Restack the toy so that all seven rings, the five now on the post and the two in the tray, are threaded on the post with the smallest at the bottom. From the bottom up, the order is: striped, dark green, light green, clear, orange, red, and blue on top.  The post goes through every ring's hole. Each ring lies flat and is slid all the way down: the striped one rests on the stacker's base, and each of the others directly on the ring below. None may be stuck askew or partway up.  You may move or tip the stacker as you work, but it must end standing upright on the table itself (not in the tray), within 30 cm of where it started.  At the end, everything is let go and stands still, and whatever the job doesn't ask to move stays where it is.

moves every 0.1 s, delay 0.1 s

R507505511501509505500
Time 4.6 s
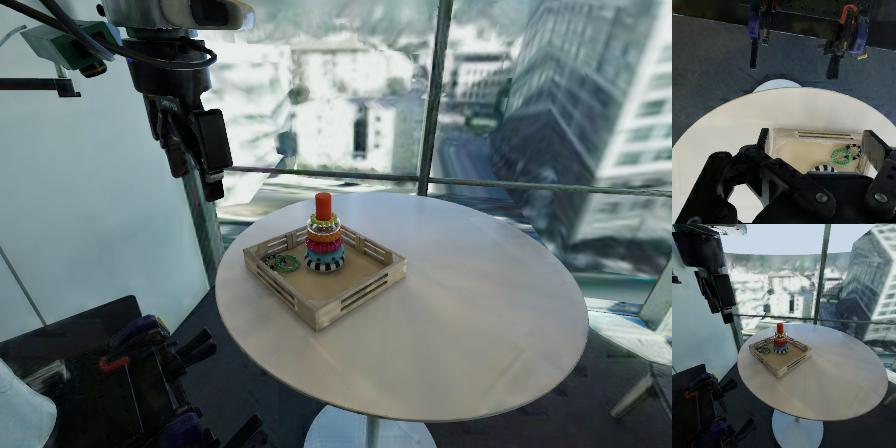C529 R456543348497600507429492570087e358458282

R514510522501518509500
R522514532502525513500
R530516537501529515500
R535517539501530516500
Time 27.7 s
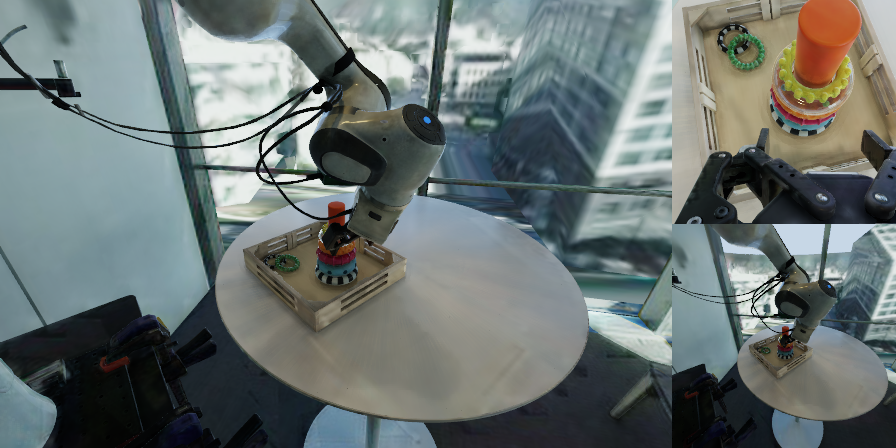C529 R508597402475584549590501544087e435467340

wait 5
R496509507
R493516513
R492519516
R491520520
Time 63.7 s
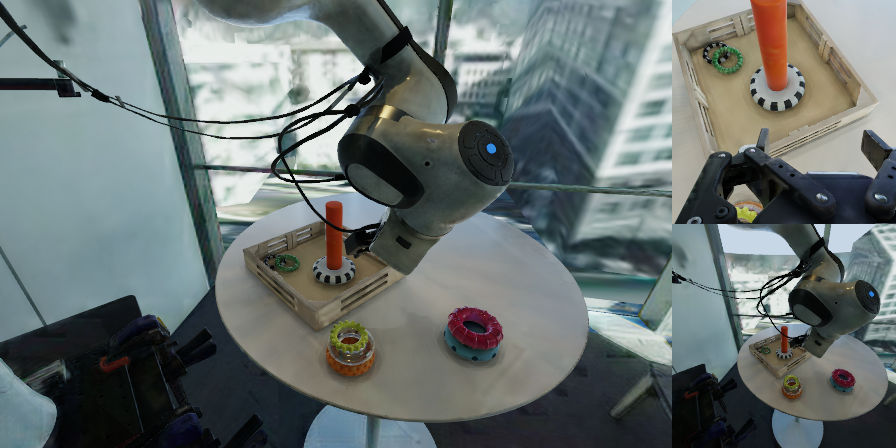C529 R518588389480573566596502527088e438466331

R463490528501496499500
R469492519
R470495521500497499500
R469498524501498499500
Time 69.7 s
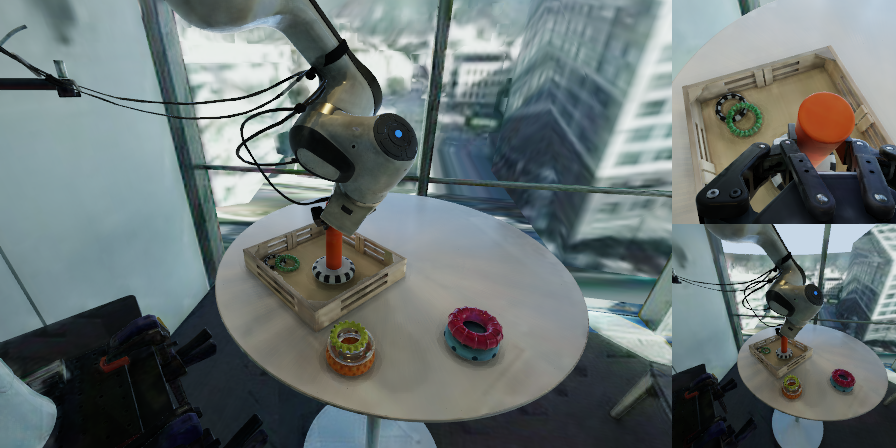C529 R499590418476571566594500534040e432464339

R500486500
R499483499
R499487499
R499492499
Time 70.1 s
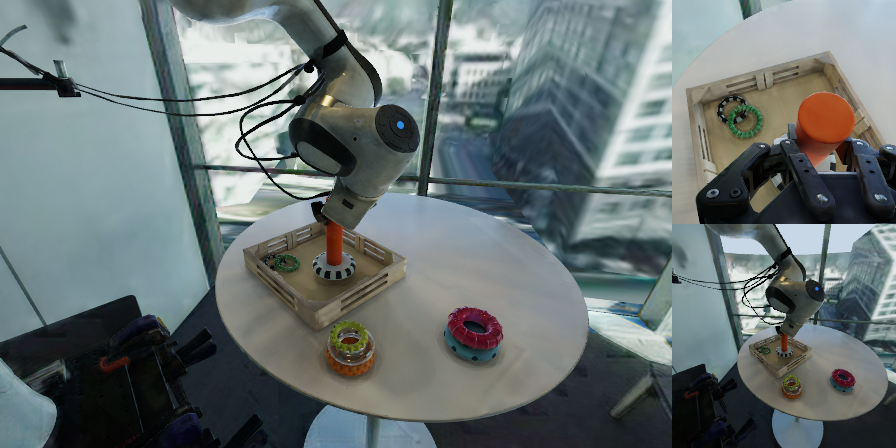C529 R499586418476570567594499535040e431463338

R499497500
hold
hold
hold
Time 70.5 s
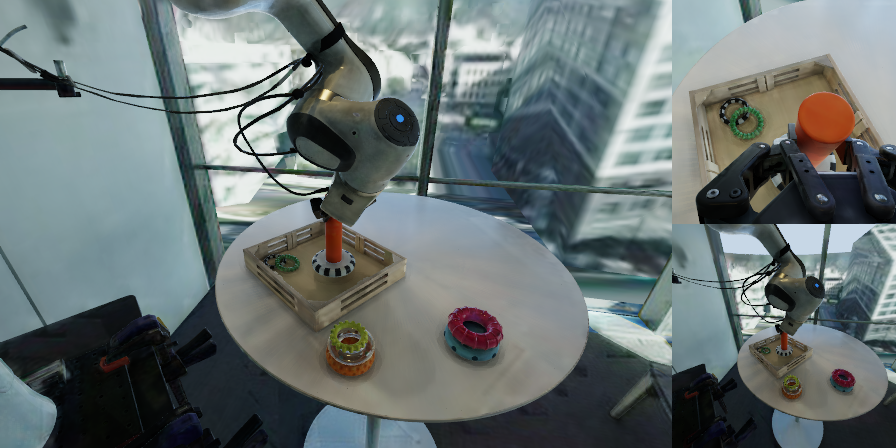C529 R499585417476570567594500534040e430462337

hold
hold
hold
hold
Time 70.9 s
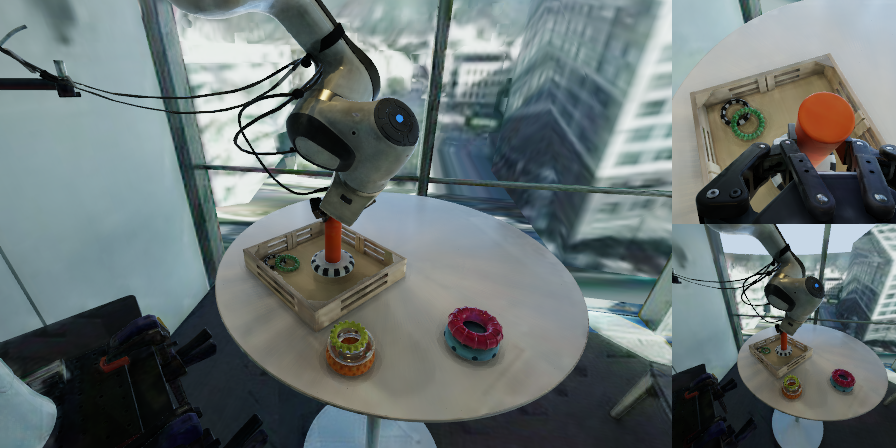C529 R499585418476570567594501534040e430462337

hold
R500488500
R500475499
R500463497
R500455495
R510461485
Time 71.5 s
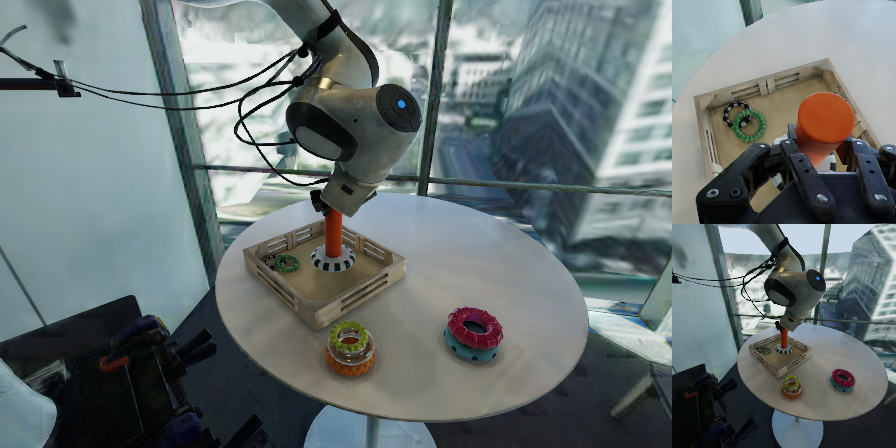C529 R499577417475571566594501534040e428460335

R518472475
R516485477
R522494474
R527499473
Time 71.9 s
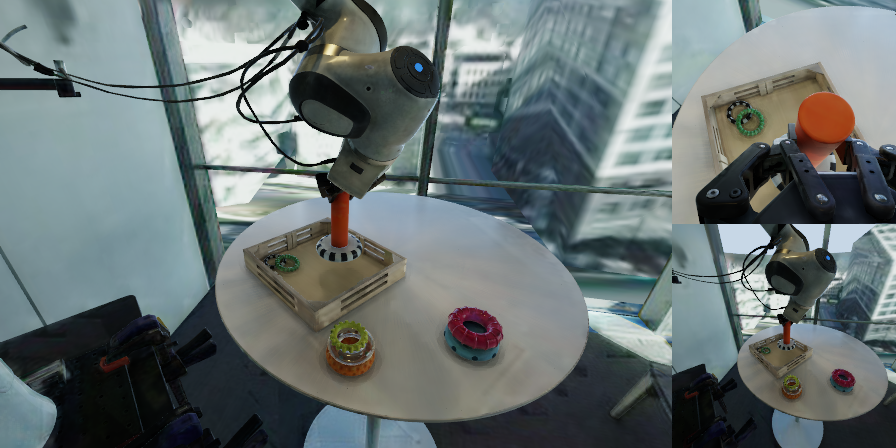C529 R503570410476571566594501533040e425458331

R525500480
R531501478
R535502477
R531504481
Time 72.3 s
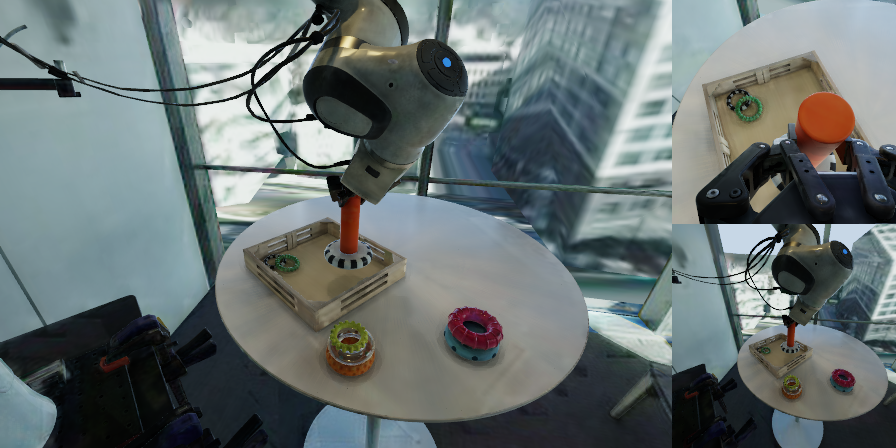C529 R509569402476571566595502532040e428458329

R534505479
R536506476
R532505481
R535505479
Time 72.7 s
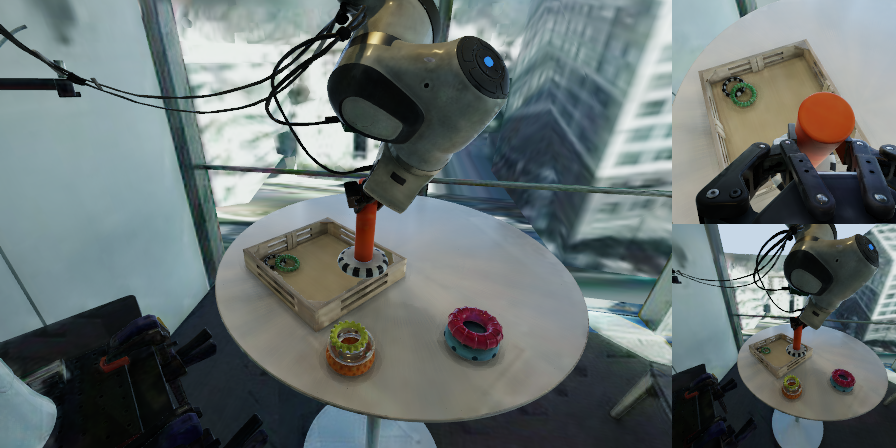C529 R517569394476571566595502532040e431460328

R537505477501498498490
R532505481501498498490
R535505478501497499490
R537505476501497499490
